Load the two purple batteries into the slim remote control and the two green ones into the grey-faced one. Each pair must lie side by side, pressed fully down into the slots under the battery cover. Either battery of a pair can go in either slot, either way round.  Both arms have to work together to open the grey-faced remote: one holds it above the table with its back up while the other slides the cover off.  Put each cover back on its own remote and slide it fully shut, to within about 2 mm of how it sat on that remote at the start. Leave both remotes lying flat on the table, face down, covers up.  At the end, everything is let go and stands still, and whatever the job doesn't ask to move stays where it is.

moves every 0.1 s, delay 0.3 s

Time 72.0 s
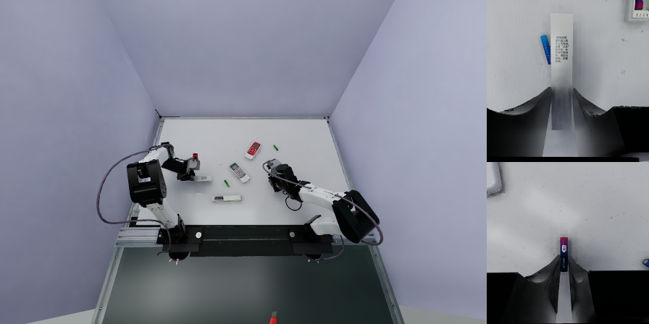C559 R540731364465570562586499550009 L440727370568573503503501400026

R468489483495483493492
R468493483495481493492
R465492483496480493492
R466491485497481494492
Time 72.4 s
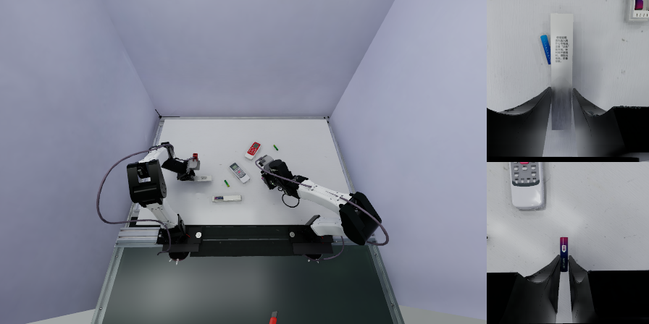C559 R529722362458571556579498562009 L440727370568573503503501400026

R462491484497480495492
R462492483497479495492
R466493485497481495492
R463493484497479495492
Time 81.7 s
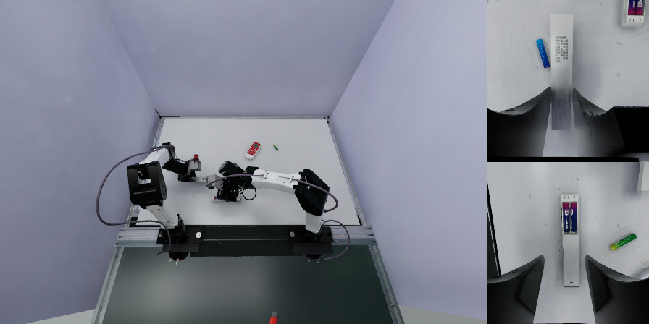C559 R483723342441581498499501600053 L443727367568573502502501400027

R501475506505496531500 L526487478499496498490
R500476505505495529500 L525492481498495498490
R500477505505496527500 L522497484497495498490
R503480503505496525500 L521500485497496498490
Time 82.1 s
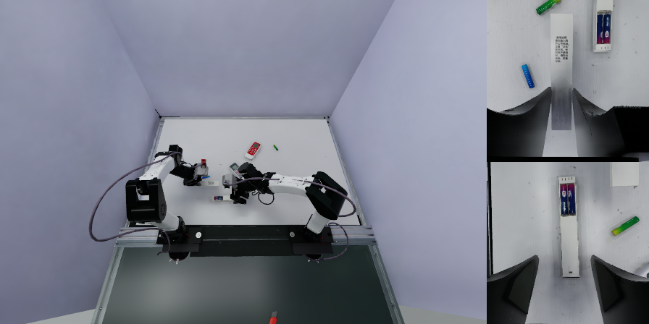C559 R492726343425566498500503600065 L452720359567574503500504400027

R503480502504497522500 L518500488498496498490
R498477501505496518500 L511500495499496498490
R496479501505496516500 L506505499500496499490
R496484500505497513500 L503509503500497499490
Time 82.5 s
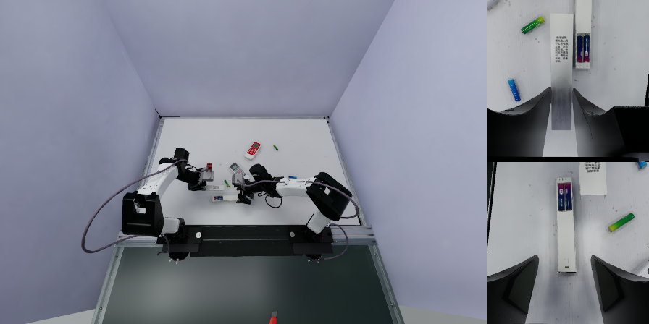C559 R495728344415552498499504600065 L459719352568573502501503400027

R500491499503498511500 L503512503
R502496499502498509500 L503511503
R502498500502498508500 L503511503
R503499500502498508500 L503512503
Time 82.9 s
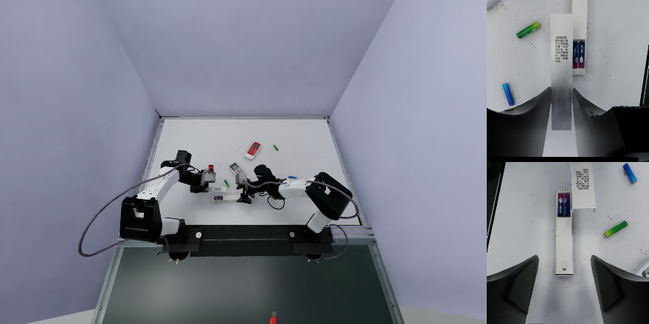C559 R494726345410543498498501600065 L461720351568573503503502400026

R502498499502498507500 L503511503
R501495499502498507500 L502509504
R500492499502498506500 L502507504
R500491499502498505500 L501506503
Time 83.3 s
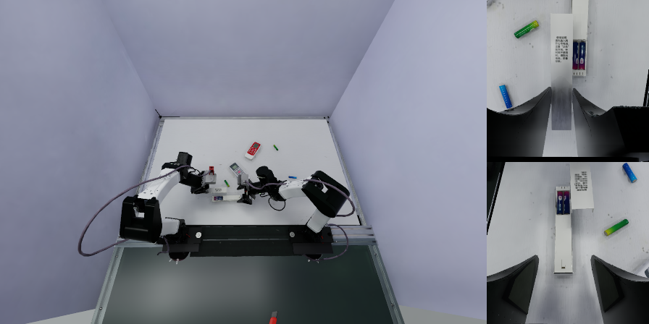C559 R495729345408540498498501600065 L461722350568573504503503400026

R501492498501498504500 L501506502
R502493498501499504500 L501506501
R502493498501499504500 L501506501
R502493499501499503500 L501505501
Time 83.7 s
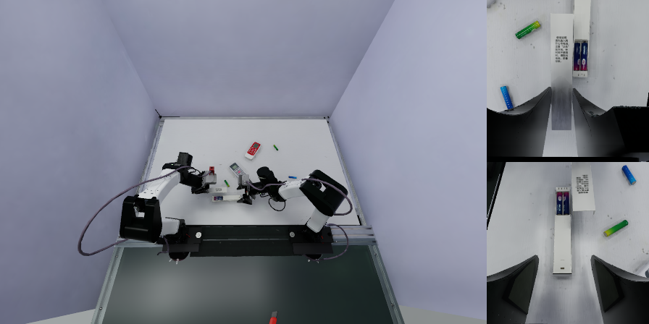C559 R495729345407538497497500600065 L462722351569573505503504400026

R500493499 L501502501
R499493500
R499494500
R499495500
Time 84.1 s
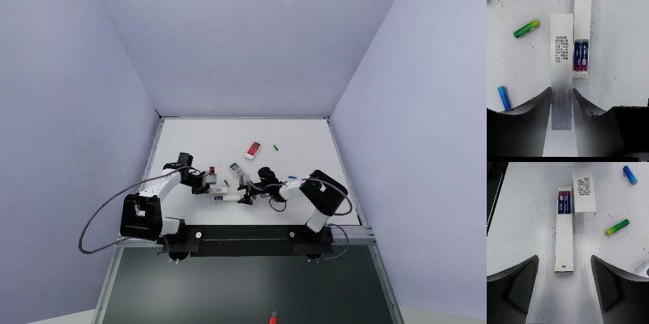C559 R495729345407536497497500600065 L462724351569573504504502400026

R500498500
hold
R500502500
hold
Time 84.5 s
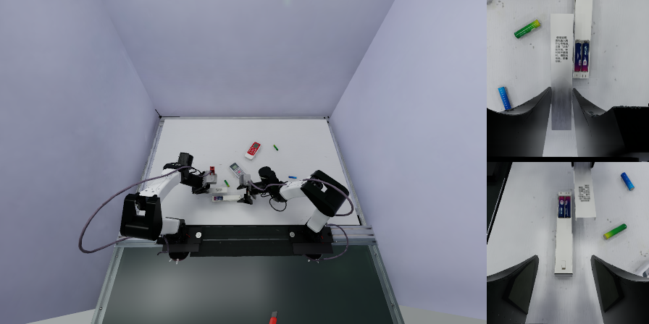C559 R495727345406534497496499600065 L462724351569573505504502400026

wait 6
L503500493
L506501486500501499490
L508501480500501498490
L508500479
R492504498 L511501488
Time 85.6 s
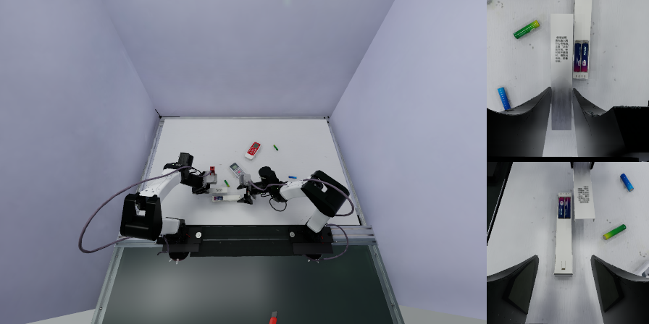C559 R495727345406534497496499600065 L462724350569573504503502400027

R484506496 L514503496
R477507497 L515506502
R471504500 L515507506
R470498506503502503500 L509509507501497499490
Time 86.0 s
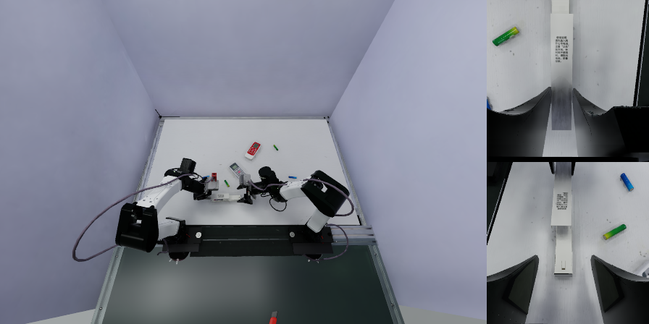C559 R495727344406535496496500600065 L465725343569572502501501400027

R471496509503503504500 L504509508501497500490
R476495508503503504500 L500509508502497500490
R483498507503502504500 L500508507
R488499507503502504500 L499507506
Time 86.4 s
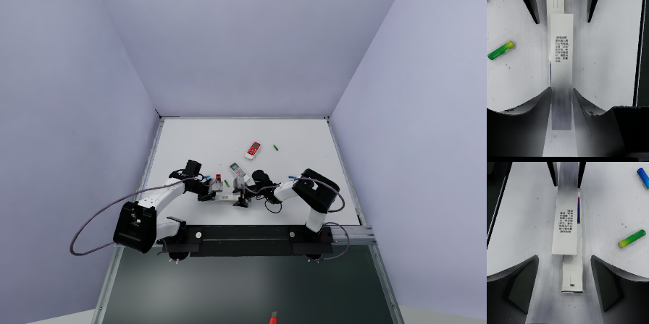C559 R489732342407537494495502600065 L470727343571571501501501400026

R491500507503502503500 L499506505
R492501507503501503500 L499507505
R492501506503501503500 L499507504
R492500505503501503500 L499506504
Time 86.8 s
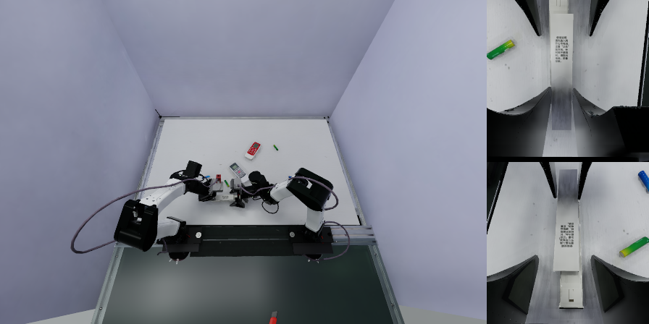C559 R486734342407537495496502600065 L470728344571570502502501400026

R493500505503501503500 L499505504
R493499504503501503500 L499505504
R494499504502501503500 L499505504
R495499503 L499504503
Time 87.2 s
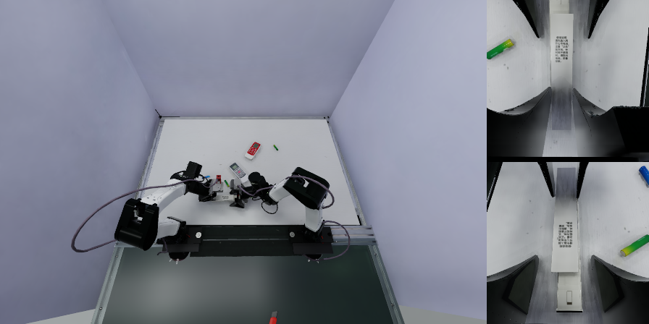C559 R485736342407537496496502600065 L470730344571570502502501400026

R496499502 L499503503
R496499502 L499503503
R496499502 L499503503
R497499502 L499503503
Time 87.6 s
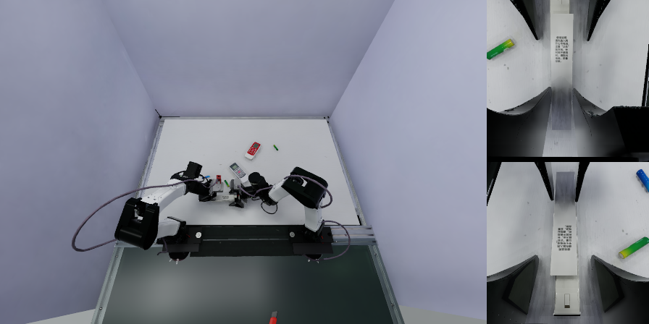C559 R485736343406535497497500600065 L470730344571570503502501400026

R498499502 L499502502
R498499501
R498499501
hold
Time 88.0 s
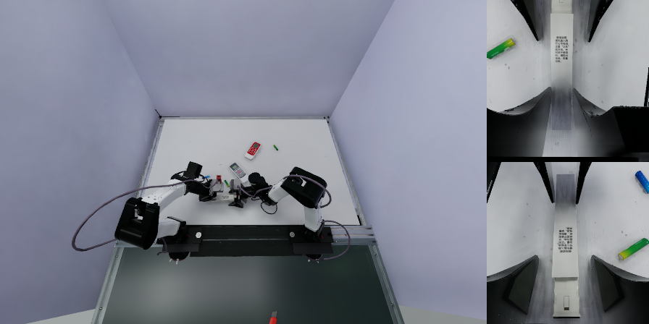C559 R484736343406535497497500600065 L470731344571571504503502400026

hold
hold
R500499500500499500460
R500499500500499500460
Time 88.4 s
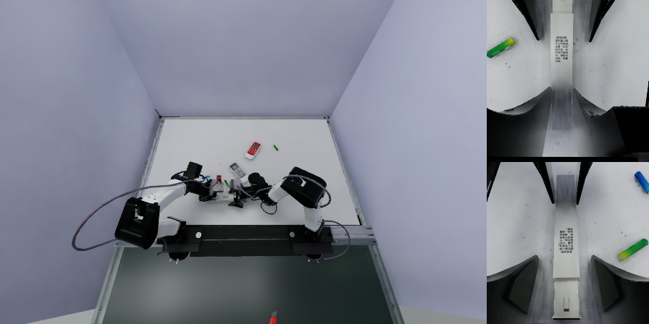C559 R484736343406534498497500600065 L470731345570571504503503400026

R500500500500499500467
R501500499500499500493
R501500498500499500494
R501500498500499500494
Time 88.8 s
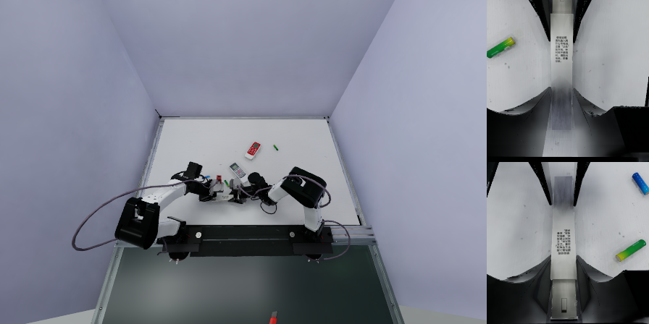C559 R483736344406534498498499600027 L470731344570571504503502400027

R501500498500499500494
R501500498500499500504 L500500501500500500514
L500500501500500500510
L500500501500500500509
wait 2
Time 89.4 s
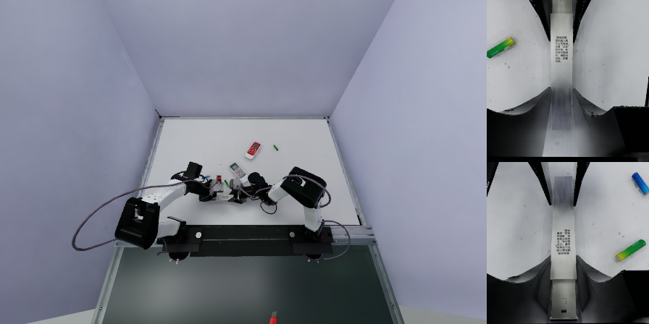C559 R483736344406534498498499600027 L470731345570571504503503400032

hold
R500500500500500499514
hold
hold
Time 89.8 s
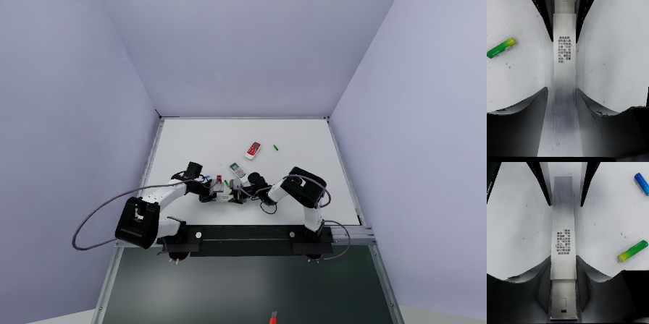C559 R483736343406534497497500600027 L470731345570571504503503400036

R500499501500500500490
R500499501500500500489
R500499501500500500492
hold
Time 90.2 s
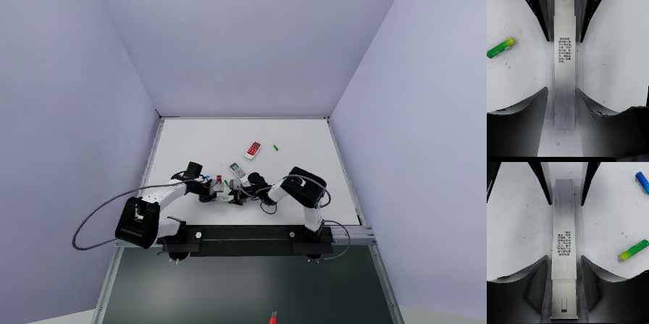C559 R484736343406534497497500600038 L470731345570571504503503400036

hold
hold
R500499501500500500531 L500499500500500500524
R500499500500500500531 L500499501500500500523
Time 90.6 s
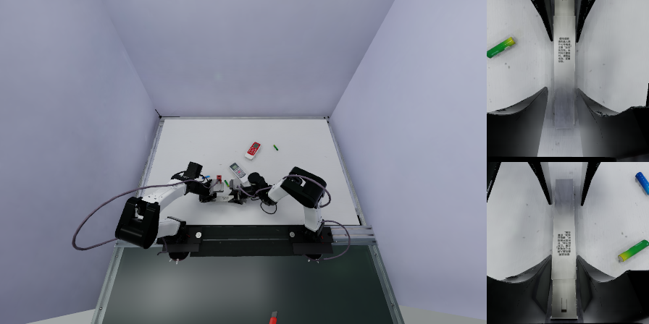C559 R484736343406535497497500600029 L470731345570571504503502400036

R500500501500501500522 L500499501500500500517
L500498501
L501498502
L501498502
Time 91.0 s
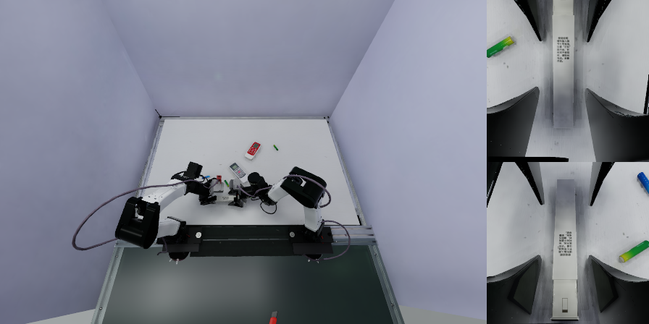C559 R484736343406535496496500600059 L470731344570571503503502400059

L501498502
R514498503 L489498503501500496500
R528496505 L477499503501499493500
R539495504 L468499501501500490500
R542496501 L471499496501503489500
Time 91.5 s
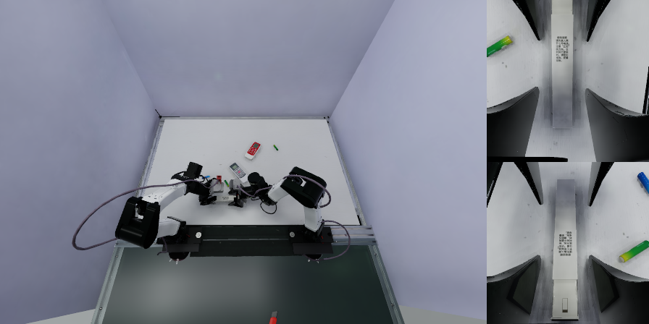C559 R484736343406535496496500600060 L470731344570571503503501400059

R531499495 L484498491501506489500
R526502490499496499500 L490496491502507489500
R523504489499496499500 L493495492503507489500
R523504490499496499500 L493495493502506490500
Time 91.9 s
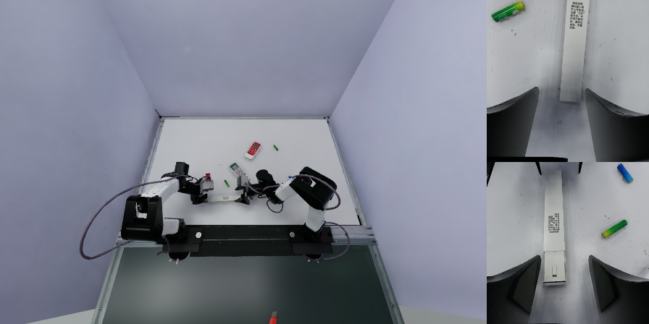C559 R493733347406534501501499600060 L458733347573568508510500401059

R521503492499496499500 L494495494502505491500
R517503492499496499500 L497494493502505492500
R514504490498496499500 L500494493501504493500
R510508489498496499500 L503497494501503494500
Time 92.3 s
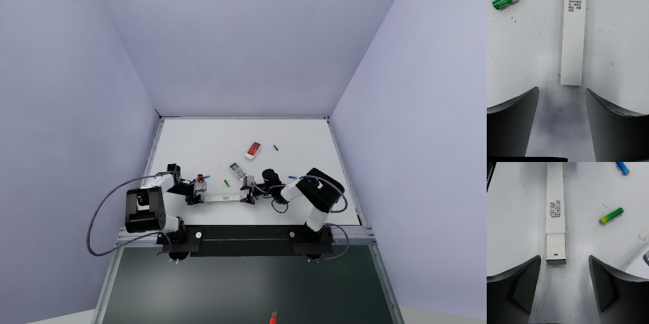C559 R499732347406534501500498600060 L453733346577563507507501400059

R508511489497497499500 L506500495500502494500
R506513490497497499500 L506503495500501495500
R505514491498497499500 L506505496499500495500
R505513492498497499460 L505504496500500495460
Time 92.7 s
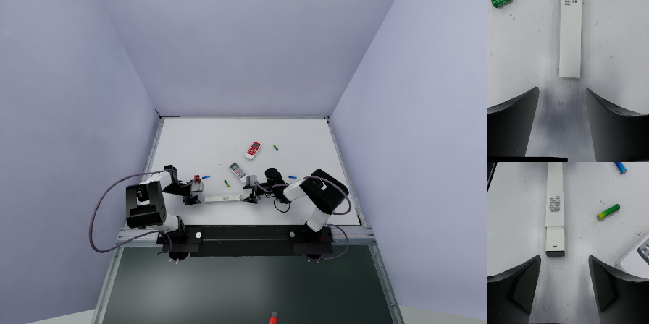C559 R502731347406534501500497600060 L452733346579561505504503400059

R504511493498498500460 L505503495500500495460
R504508493499498500464 L506501494500500496464
R504508493499498500491 L506500493499500496491
R504508493498498500494 L506500493499500496494
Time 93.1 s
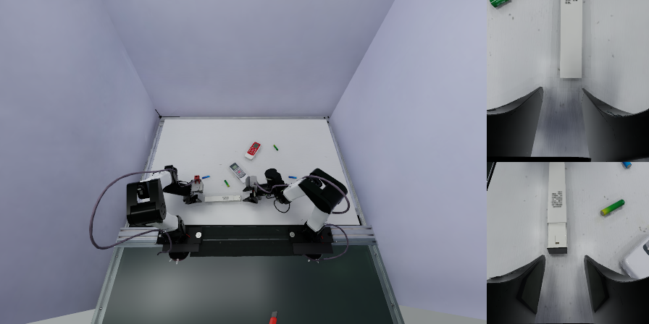C559 R502733346406535500499498600035 L452734346579561505504503400034

R504507493 L506500492499499496500
R503506494 L506500493499500496500
R502503497 L504500495499500497500
L502498499
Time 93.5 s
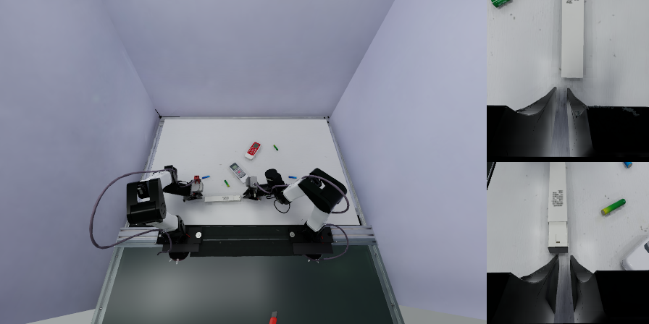C559 R503734346406535499499498600013 L452734346580560505504503400012

hold
hold
hold
hold
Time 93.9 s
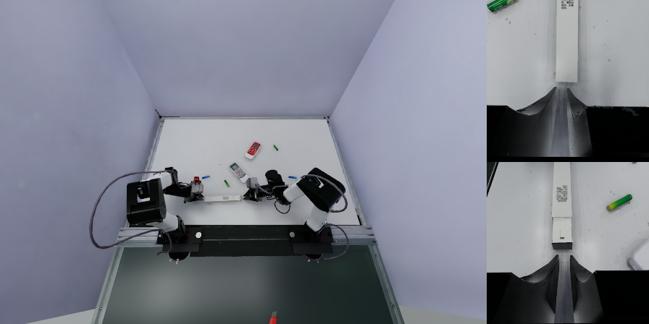C559 R503735345406535498498500600013 L453734345581558505504503400012

hold
R497501498 L505500496
R494501497500499500500 L510500494
R491501497 L514500496
R490500499 L515499500
R490497500 L515500504
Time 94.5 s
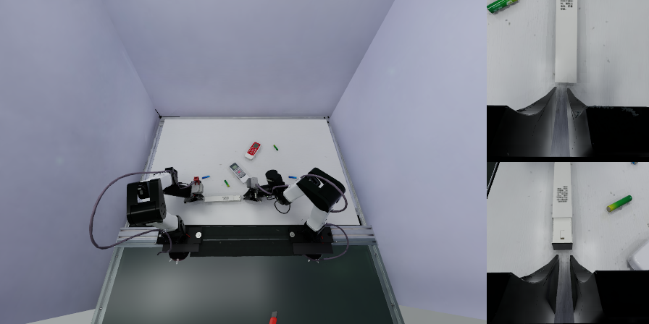C559 R503735345406535498497499600013 L454734344582558505504503400012

R492496502 L514500505499497499500
R494496504 L515500506499497499500
R494496505 L515499507499497499500
R494496505 L515499507
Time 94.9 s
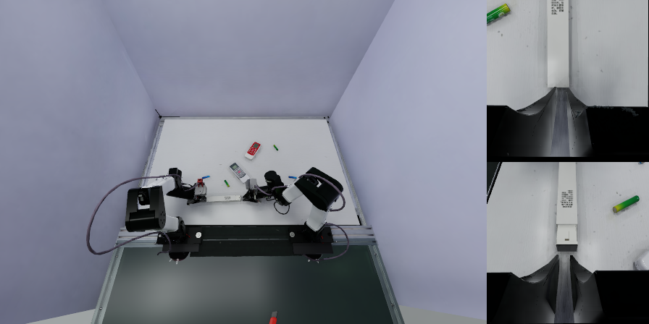C559 R502736343406535496495500600013 L458734342581558504502503400012

R494496505 L516499507
R494496505 L516499507
R495496505 L516498508
R497498503 L511499508501497500500
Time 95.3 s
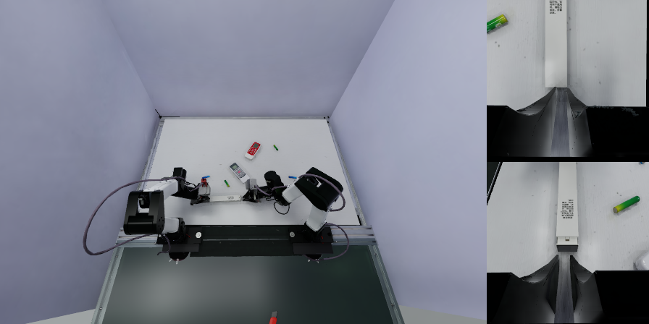C559 R502736343406535496495500600013 L462734342582558503503502400012

R498498501 L506499508
R497497501 L506498507
R497497501 L506498507
R498497501 L506498506
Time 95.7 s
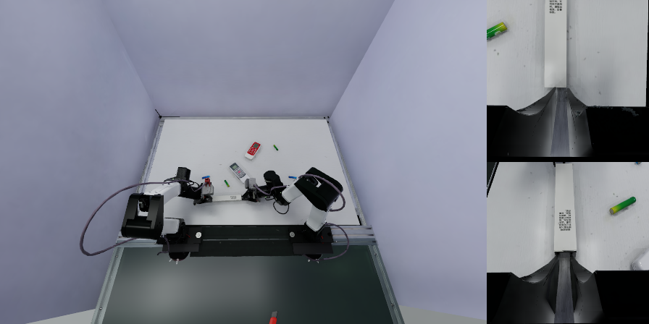C559 R502735344406535498497500600013 L465734342581558504505501400012

R498497500 L506498506
R498497500 L501498506503501499500
R498497500 L498497505503501498500
R498497500 L495497505502501498500
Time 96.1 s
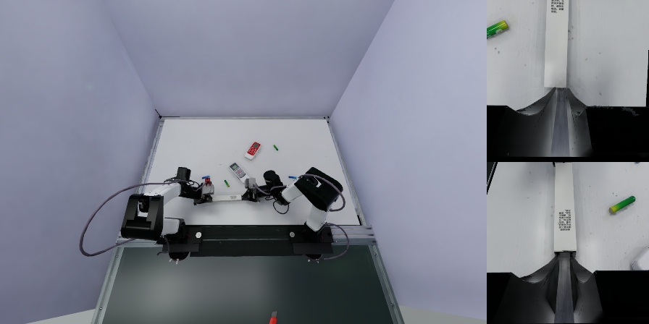C559 R502736344407536498498500600013 L465735342581559505506500400012

R498498500 L495497505
R503499499 L495497503
R507501500 L494496504
R511501501 L492495506
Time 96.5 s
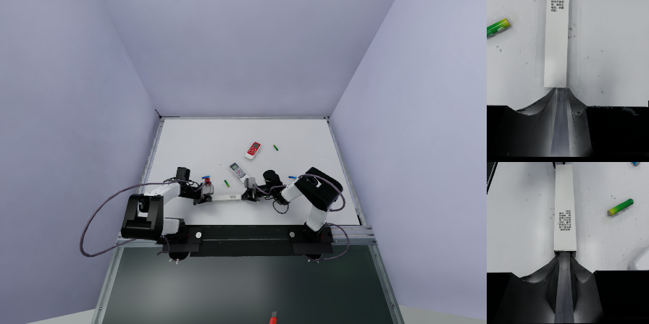C559 R501735345406535498497499600013 L464735343580559506506501400012

R511502500 L493495507
R510502500 L495495507
R509502498 L498496507
R509503498 L498496507
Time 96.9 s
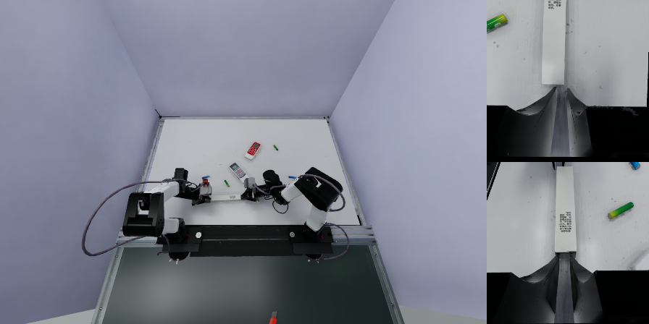C559 R500734345406534497497499600013 L462735342581558505506501400012

R509503498 L498496508
R508503498 L498496508
R508503497 L498496507
R506503495 L499498504
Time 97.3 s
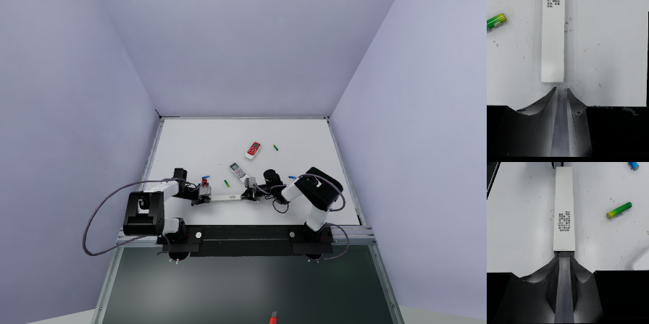C559 R501734345406534497496499600013 L462735342582558504505501400012

R505503495
R503503497
R502503498
R501503499
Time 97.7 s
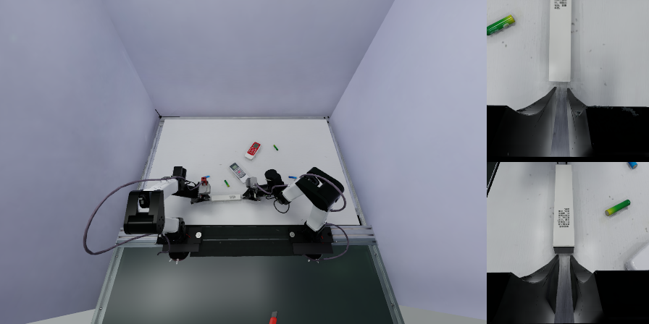C559 R502734345406534497496498600012 L462734344582557505505502400012

R501502499
hold
hold
hold
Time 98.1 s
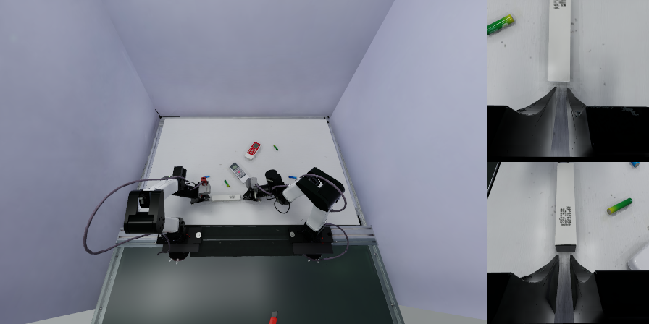C559 R503735345406534497496499600012 L462734344582557505505502400012

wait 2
R500494500 L500495500
R500488500 L500489500
R500478500 L500480499
R500471501 L500472499
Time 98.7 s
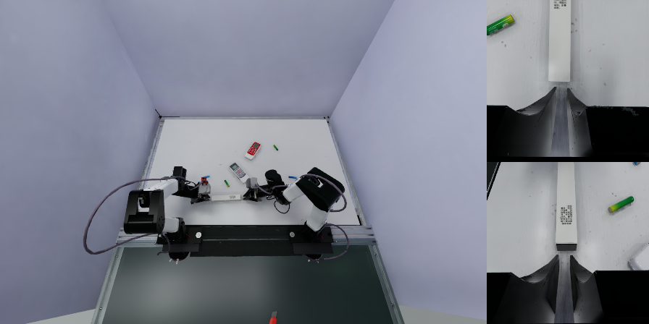C559 R503735344406535497496499600012 L462734344582557505505502400012

R502464504499503500500 L506467501501503502500
R503459508498505500500 L512466503501507504500
R509460517496510501540 L520473507500511507540
R515464524493515502540 L524482509500514510540
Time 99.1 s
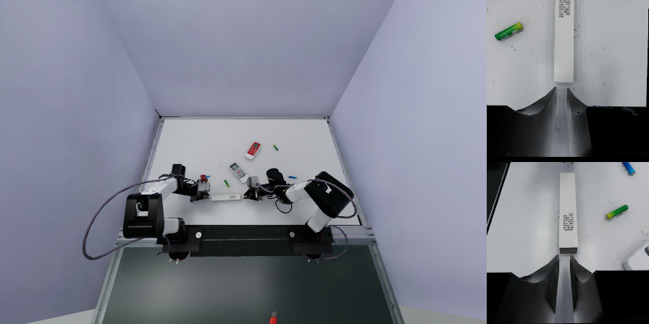C559 R504728344406534497496498600012 L462728345582557506505504400012

R516476524491515502540 L519493509498511512540
R519480528490518503516 L518500513499512514515
R520480532490520504511 L519501516500513516511
R516482528492518504500 L515502513501511514500
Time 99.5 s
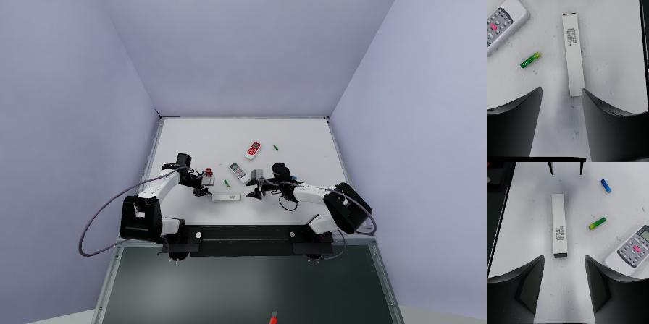C559 R507715348405530505504498600053 L469717350581559499491510401052

R518482531493519505500 L516503516503512514500
R520484532492521505500 L516504517504514515500
R517487529494518504500 L513504515504512513500
R519486532494520506500 L517504517505515514500
